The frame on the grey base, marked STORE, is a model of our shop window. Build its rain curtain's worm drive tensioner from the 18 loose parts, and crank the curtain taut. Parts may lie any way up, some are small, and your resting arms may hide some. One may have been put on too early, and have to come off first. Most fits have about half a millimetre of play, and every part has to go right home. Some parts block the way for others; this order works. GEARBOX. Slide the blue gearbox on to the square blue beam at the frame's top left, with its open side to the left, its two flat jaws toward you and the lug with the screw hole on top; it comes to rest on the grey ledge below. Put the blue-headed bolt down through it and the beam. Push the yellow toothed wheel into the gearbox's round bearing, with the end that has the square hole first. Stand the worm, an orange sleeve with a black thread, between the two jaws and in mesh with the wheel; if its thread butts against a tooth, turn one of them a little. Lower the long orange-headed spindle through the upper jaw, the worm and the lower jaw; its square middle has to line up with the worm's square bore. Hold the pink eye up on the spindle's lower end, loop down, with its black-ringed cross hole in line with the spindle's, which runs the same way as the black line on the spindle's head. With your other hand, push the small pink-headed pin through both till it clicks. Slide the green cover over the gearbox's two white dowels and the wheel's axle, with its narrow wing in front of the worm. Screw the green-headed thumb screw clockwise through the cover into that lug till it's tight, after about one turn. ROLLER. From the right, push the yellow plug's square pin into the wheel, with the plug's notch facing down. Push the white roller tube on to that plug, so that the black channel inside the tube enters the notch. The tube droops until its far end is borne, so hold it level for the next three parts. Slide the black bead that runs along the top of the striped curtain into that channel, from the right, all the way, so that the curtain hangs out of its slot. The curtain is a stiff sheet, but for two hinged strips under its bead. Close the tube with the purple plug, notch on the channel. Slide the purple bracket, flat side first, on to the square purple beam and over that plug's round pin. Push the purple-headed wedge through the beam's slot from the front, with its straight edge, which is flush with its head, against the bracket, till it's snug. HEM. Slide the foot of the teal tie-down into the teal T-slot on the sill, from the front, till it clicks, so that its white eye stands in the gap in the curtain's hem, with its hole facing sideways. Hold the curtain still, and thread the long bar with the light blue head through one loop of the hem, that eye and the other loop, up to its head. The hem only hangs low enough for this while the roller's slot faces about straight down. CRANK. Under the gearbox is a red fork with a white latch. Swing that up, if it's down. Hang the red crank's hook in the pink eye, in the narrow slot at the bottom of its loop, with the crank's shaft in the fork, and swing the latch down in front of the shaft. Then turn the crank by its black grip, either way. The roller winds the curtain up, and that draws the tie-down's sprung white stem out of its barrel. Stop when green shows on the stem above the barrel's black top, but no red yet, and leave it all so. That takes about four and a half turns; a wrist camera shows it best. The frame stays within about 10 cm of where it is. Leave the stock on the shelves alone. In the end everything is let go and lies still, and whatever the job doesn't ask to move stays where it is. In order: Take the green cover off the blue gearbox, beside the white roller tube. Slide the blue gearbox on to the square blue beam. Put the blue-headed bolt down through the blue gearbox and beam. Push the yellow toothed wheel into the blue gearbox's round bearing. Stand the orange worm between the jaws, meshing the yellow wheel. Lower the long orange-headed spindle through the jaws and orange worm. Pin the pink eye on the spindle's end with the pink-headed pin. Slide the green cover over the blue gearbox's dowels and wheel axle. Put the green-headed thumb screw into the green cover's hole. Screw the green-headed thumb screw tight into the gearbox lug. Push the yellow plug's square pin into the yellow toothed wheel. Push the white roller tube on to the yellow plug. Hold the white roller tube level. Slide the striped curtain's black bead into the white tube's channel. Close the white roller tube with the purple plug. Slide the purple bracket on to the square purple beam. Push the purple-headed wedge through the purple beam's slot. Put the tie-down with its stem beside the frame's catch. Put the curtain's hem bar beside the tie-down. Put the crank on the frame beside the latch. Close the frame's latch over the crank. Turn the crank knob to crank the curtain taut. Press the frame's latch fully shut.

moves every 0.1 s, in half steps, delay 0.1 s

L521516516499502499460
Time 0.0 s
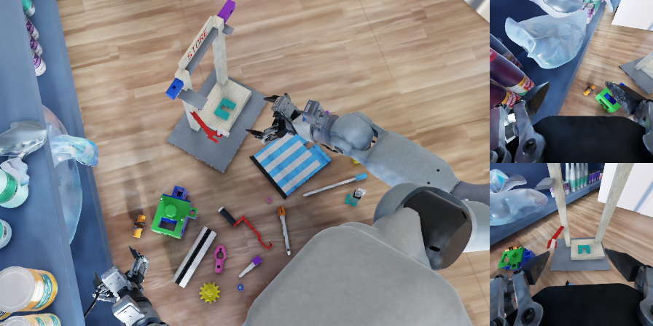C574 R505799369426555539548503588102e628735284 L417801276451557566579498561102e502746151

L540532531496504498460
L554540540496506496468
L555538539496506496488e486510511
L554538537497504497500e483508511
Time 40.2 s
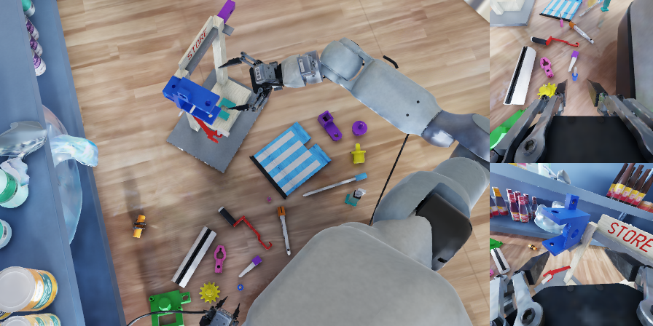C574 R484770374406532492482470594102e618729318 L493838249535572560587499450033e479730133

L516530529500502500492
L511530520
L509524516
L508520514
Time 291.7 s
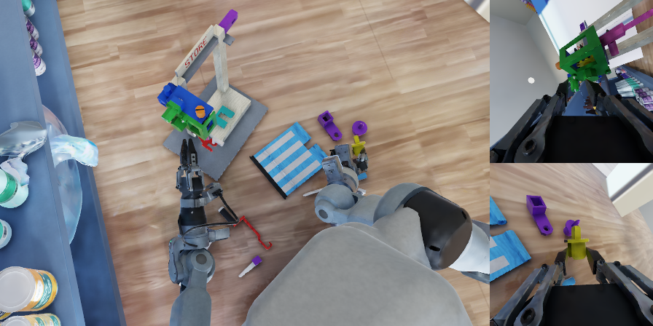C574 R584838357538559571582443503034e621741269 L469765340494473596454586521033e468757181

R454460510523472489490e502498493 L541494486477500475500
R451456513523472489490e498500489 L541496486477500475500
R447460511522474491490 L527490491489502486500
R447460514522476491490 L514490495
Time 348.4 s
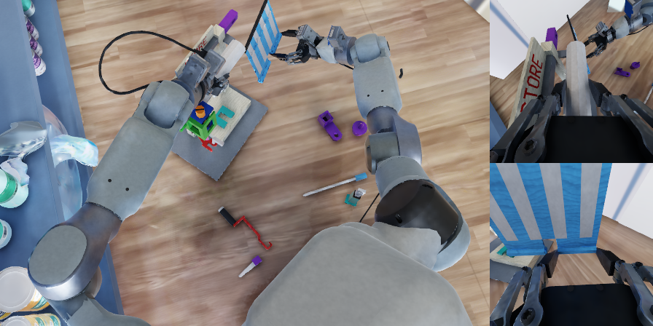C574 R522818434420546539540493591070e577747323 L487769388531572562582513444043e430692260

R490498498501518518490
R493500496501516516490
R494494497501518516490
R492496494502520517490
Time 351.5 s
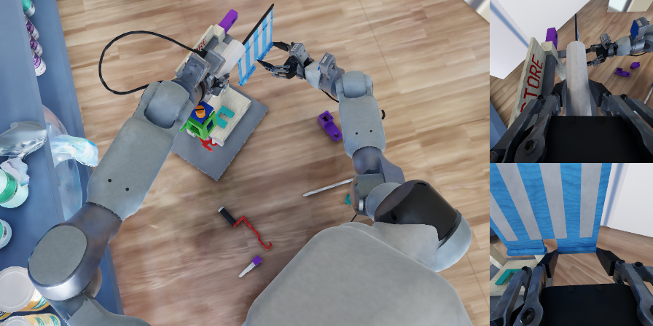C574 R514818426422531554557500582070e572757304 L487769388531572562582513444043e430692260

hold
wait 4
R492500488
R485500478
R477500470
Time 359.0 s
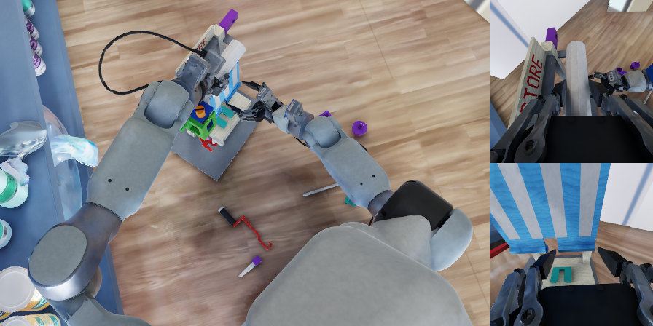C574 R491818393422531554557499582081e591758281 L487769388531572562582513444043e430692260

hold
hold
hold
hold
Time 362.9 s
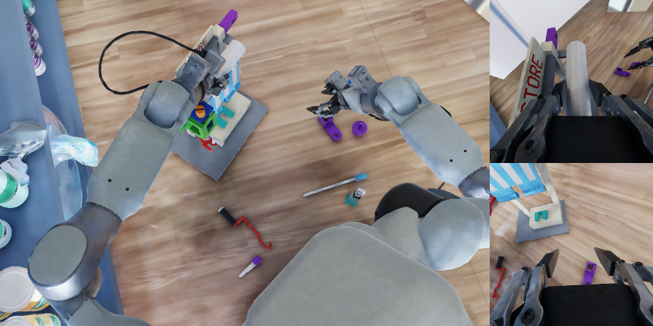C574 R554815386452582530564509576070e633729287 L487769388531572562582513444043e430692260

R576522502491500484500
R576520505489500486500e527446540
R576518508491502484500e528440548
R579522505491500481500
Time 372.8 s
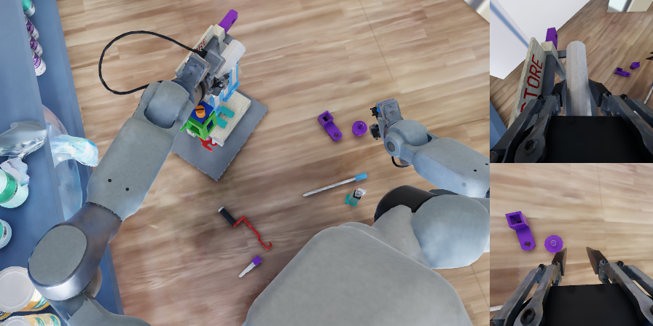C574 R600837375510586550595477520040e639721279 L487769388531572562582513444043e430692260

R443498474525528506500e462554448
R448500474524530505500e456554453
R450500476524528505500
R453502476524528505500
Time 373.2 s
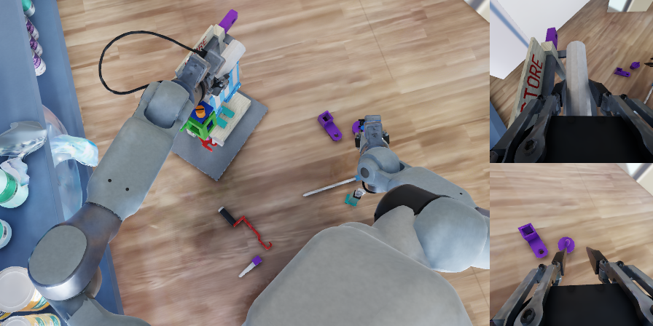C574 R591837370519576562598479495040e630732267 L487769388531572562582513444043e430692260

R458504479524528505500
R464506482525528504500
R471508484523528504500
R481508488513518502500
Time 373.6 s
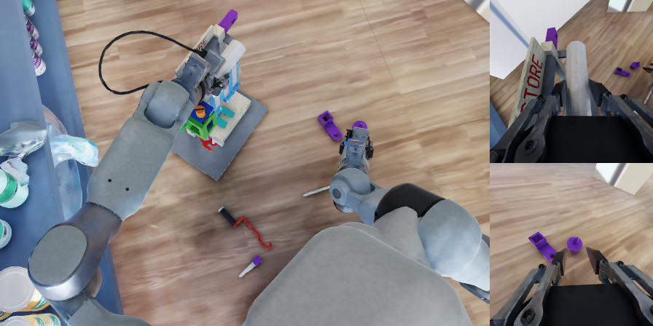C574 R584837367531564570595484472040e618742260 L487769388531572562582513444043e430692260

R485506495514518500500
R490504498520524501500
R485512492513516505500
R493510498514518503500
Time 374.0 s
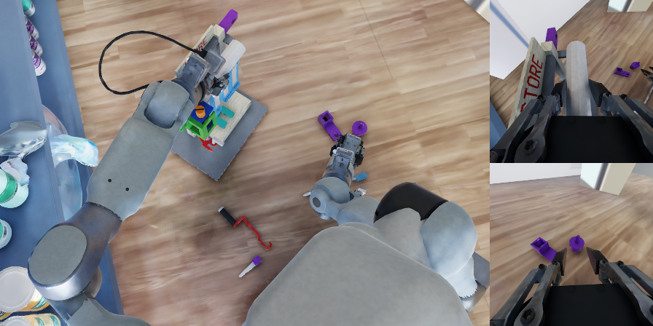C574 R581838366539557572591490459040e607749257 L487769388531572562582513444043e430692260

R501508504523526501500
R497514506521526502500e445532524
R503516506517522501500e457526530
R507512510516518499500
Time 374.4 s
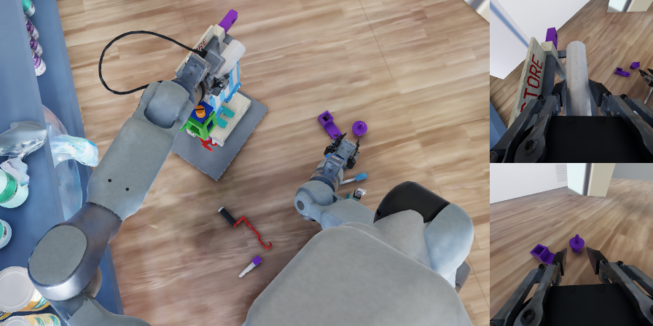C574 R582839368551547572582498443040e598754259 L487769388531572562582513444043e430692260

R503508503508510500500
R503504500
R506500500
R506500500
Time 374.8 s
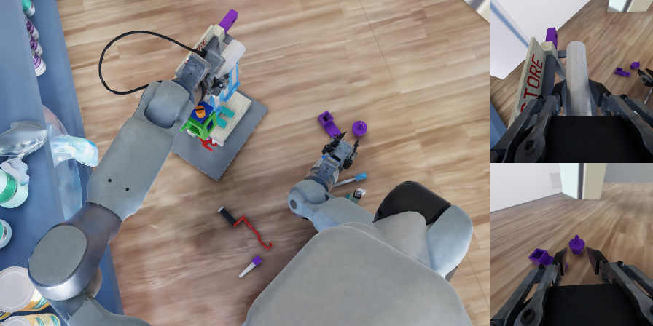C574 R581840368554544572580500440040e594756261 L487769388531572562582513444043e430692260

R506500500
R503500500
hold
hold
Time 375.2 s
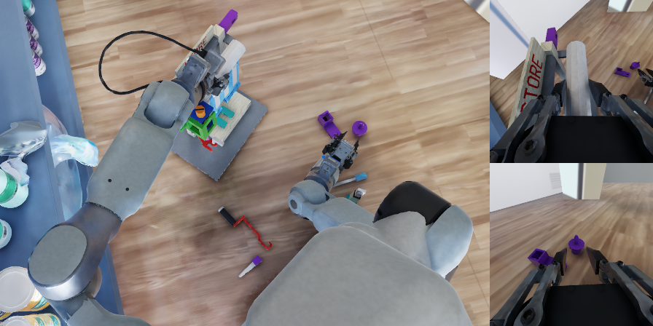C574 R582840368554544572580500440040e594756261 L487769388531572562582513444043e430692260

hold
hold
hold
hold
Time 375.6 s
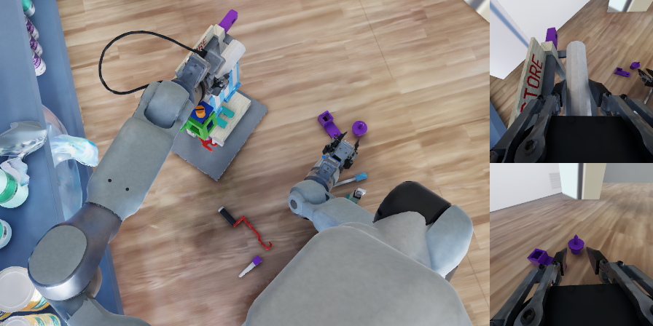C574 R582840368554544572580500440040e594756261 L487769388531572562582513444043e430692260

hold
hold
hold
hold
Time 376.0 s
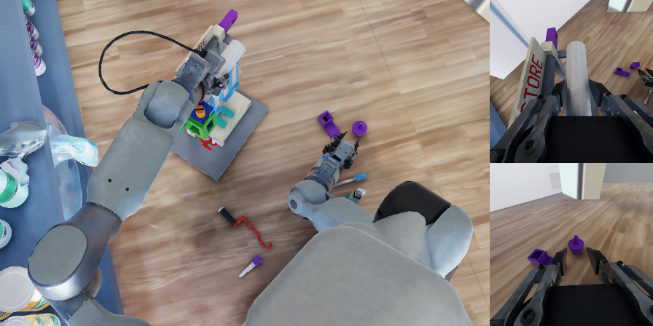C574 R582840368554544572580500440040e594756261 L487769388531572562582513444043e430692260

hold
hold
hold
hold
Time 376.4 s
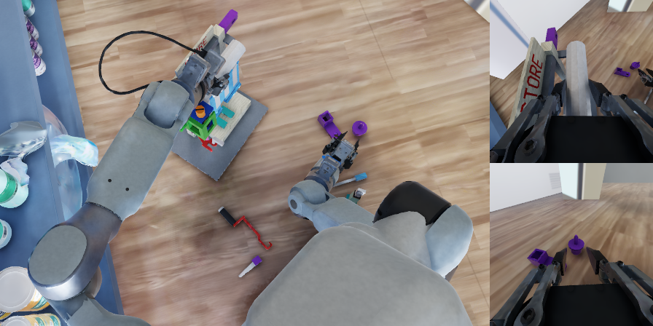C574 R582840368554544572580500440040e594756261 L487769388531572562582513444043e430692260

hold
hold
hold
hold
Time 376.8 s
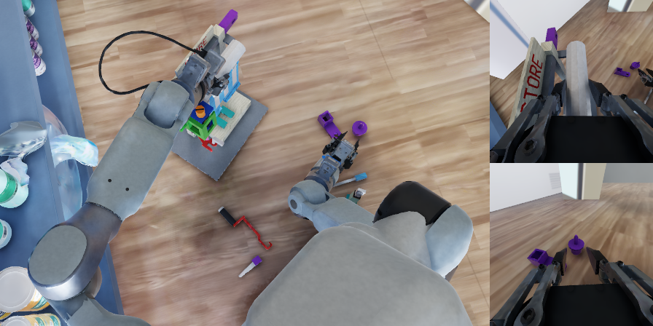C574 R582840368554544572580500440040e594756261 L487769388531572562582513444043e430692260

hold
hold
hold
hold
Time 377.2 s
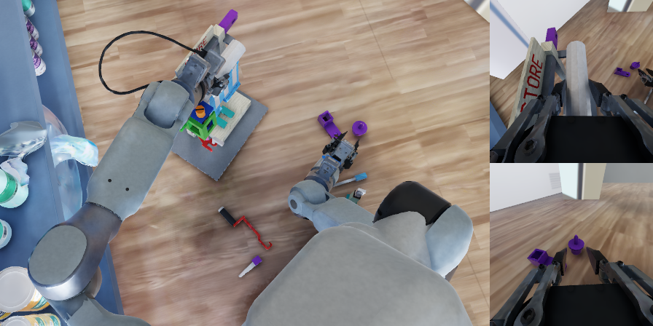C574 R582840368554544572580500440040e594756261 L487769388531572562582513444043e430692260

hold
hold
hold
hold
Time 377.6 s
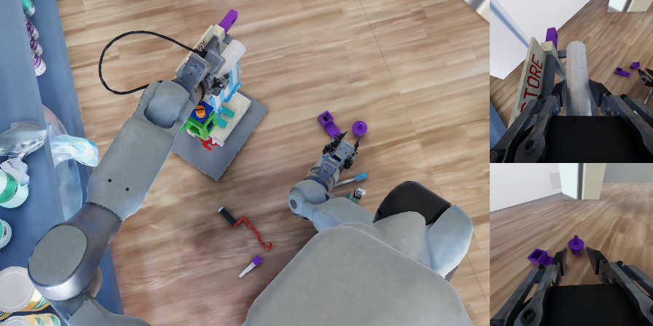C574 R582840368554544572580500440040e594756261 L487769388531572562582513444043e430692260

hold
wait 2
R510506510501502499487
R519514520504502496487
R523518528506502495491
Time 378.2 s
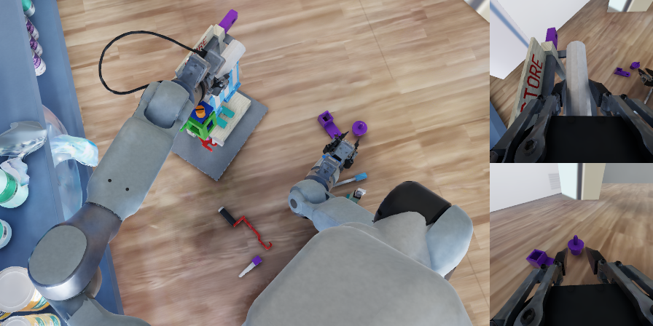C574 R583841370555542572579500439030e593756262 L487769388531572562582513444043e430692260

R523520525506500495500
R520516525
R519514520
R515510519
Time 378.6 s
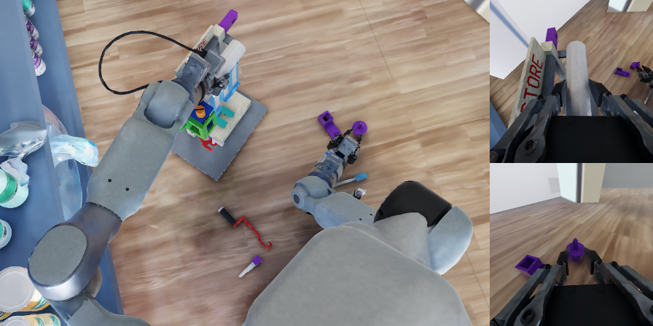C574 R588844375556539573579500439028e592757266 L487769388531572562582513444043e430692260

R507506513
R505504509
R507506510
R508506512
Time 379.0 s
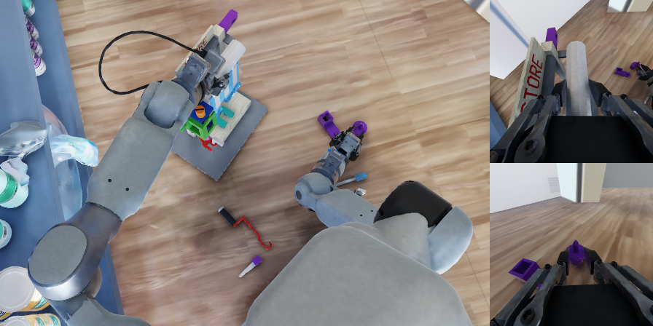C574 R589846377556539573579500439028e591758268 L487769388531572562582513444043e430692260

R509506513
R507506513
R505504509
R501502504
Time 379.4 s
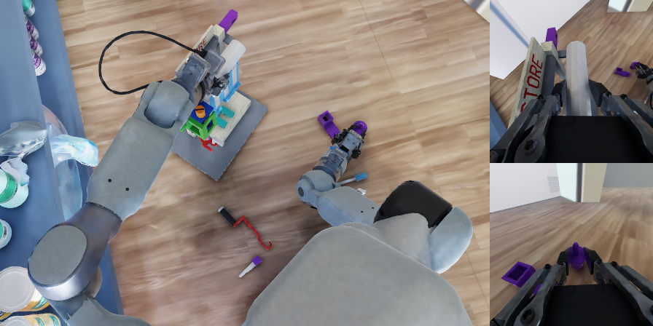C574 R591847379556539573579500439028e591758270 L487769388531572562582513444043e430692260

hold
hold
hold
R500500500500500500472
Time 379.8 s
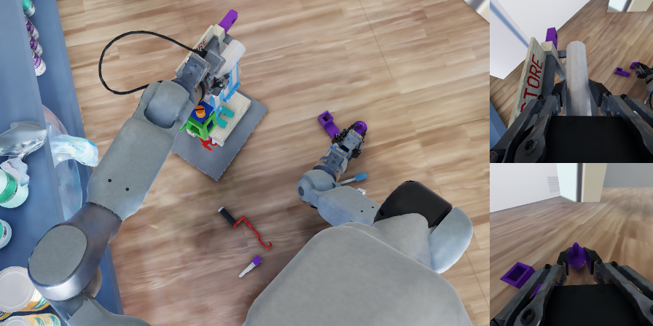C574 R591847379556539573579500439028e591758270 L487769388531572562582513444043e430692260

R500500500500500500472
R500500500500500500482
R500500500500500500489
R500500500500500500489
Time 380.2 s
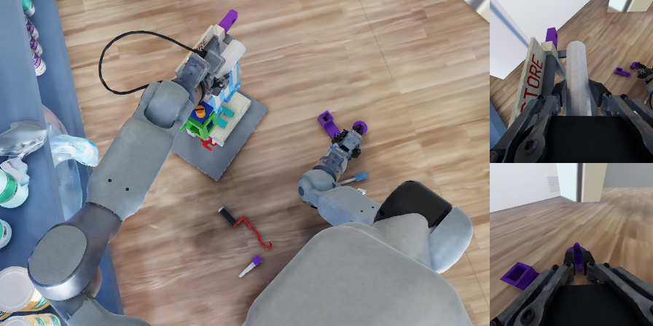C574 R591847379556539573579500439012e591758270 L487769388531572562582513444043e430692260

R500500500500500500489
hold
hold
hold
hold
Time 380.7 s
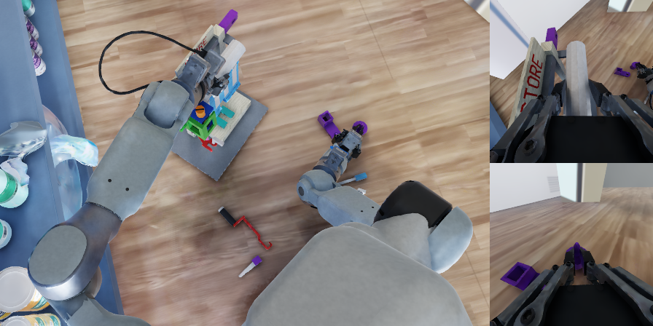C574 R591847379556539573579500439012e591758270 L487769388531572562582513444043e430692260

hold
hold
hold
hold
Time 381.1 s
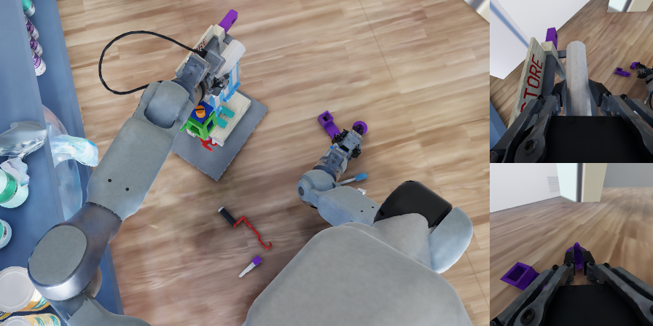C574 R591847379556539573579500439012e591758270 L487769388531572562582513444043e430692260

hold
hold
hold
hold
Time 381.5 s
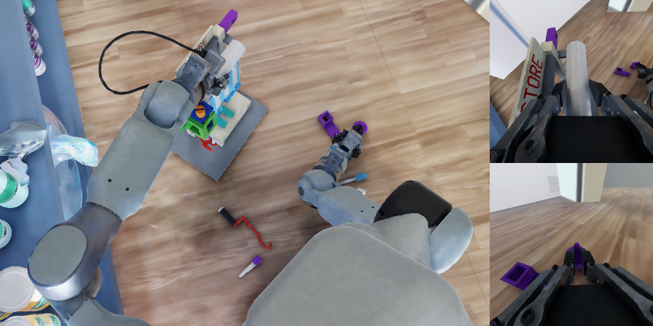C574 R591847379556539573579500439012e591758270 L487769388531572562582513444043e430692260

hold
hold
hold
hold
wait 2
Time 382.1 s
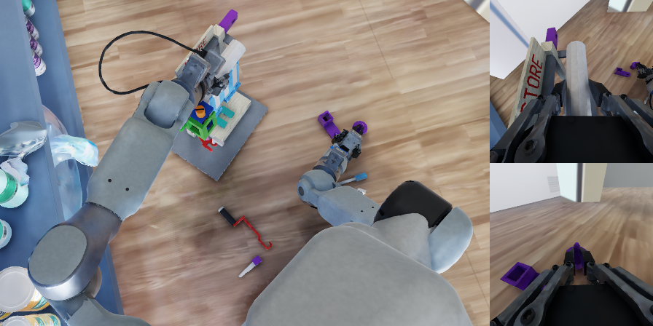C574 R591847379556539573579500439012e591758270 L487769388531572562582513444043e430692260

hold
hold
hold
hold
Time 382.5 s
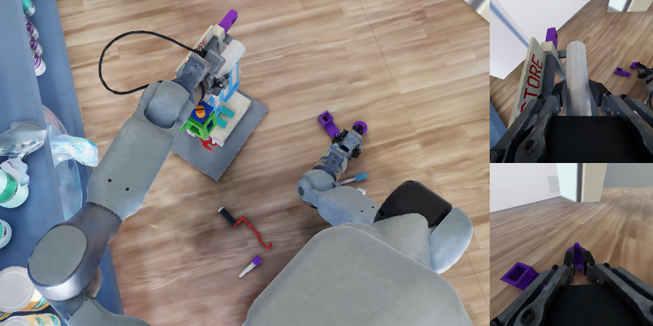C574 R591847379556539573579500439012e591758270 L487769388531572562582513444043e430692260

hold
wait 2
R500484500
R500470500
R501460501
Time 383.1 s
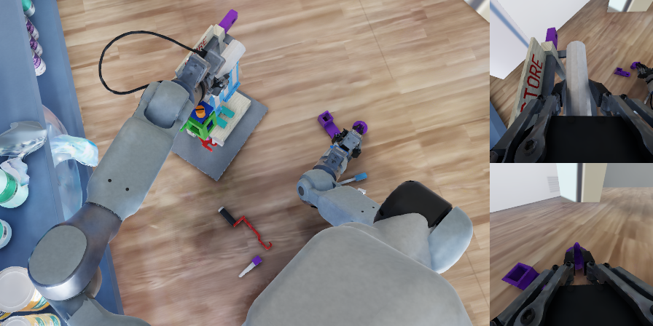C574 R591844379556539573579500439012e593757269 L487769388531572562582513444043e430692260

R501460501
R510448502501496483490
R518436505502494468490
R520438503501492463490
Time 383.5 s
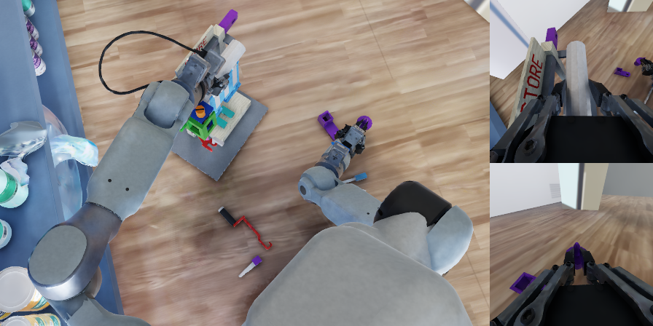C574 R593834380559532574580491440012e596756268 L487769388531572562582513444043e430692260

R518440502501490463490
R518440502500490462490e505496479
R516442502498490463490e501496472
R516444499497492465490
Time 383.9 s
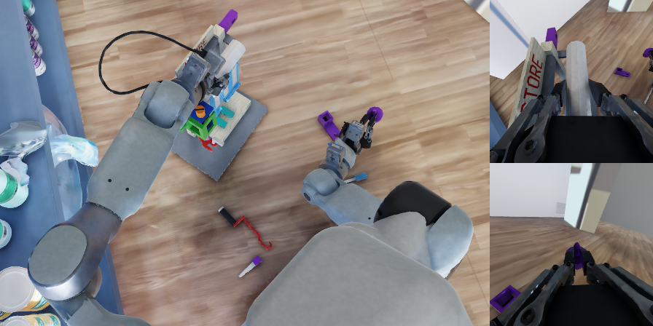C574 R596821381559516579579469447012e599755267 L487769388531572562582513444043e430692260

R516440502498490463490
R508442506498488463490e513492482
R505444506498488463490e508492476
R506448503497490465490
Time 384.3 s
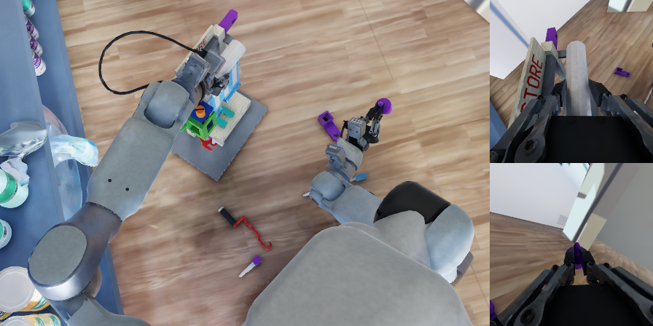C574 R598809382555501583572448453012e603753265 L487769388531572562582513444043e430692260

R505446506498488463490
R500446508498486463490
R498448507498486463490e522484482
R494448508497486465490e521484478
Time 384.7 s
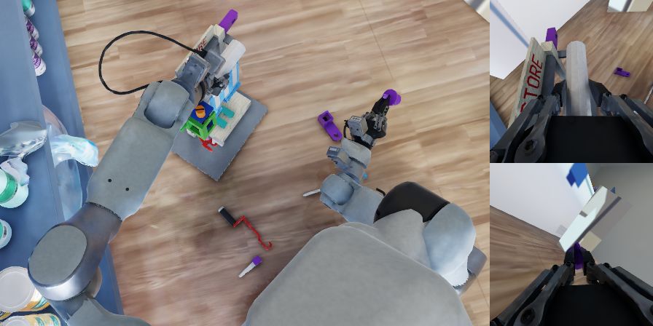C574 R597798385545488589559430460012e608750263 L487769388531572562582513444043e430692260

R500452506497488465490
R494448508498486463490
R490450510498484463490
R484454509498484466490e536474491
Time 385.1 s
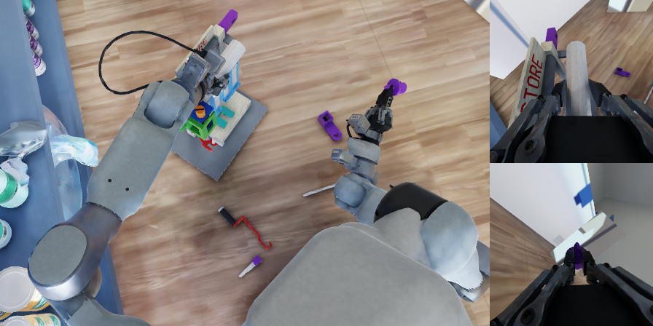C574 R596788387532479592543416466012e615745262 L487769388531572562582513444043e430692260

R483454511498484466490e531472490
R487456509498484466490
R486454511500482465490
R483456511501482466490
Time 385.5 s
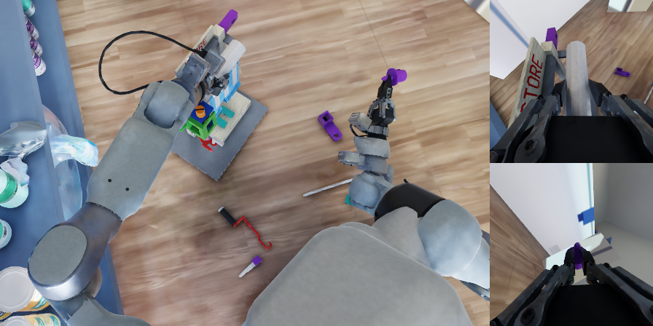C574 R593779390515474595524407471012e623739263 L487769388531572562582513444043e430692260

R477458511501482466490e542460510
R474460511501480466490e542458513
R478460512501480466490
R477460513503480465490
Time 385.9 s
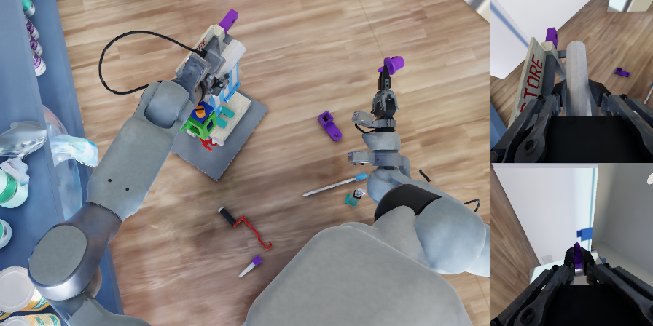C574 R588771392495472596505404473012e632730267 L487769388531572562582513444043e430692260

R473462512504480466490
R470464512505480468490
R470466512505478468490e533448527
R468466513505478468490e530448526
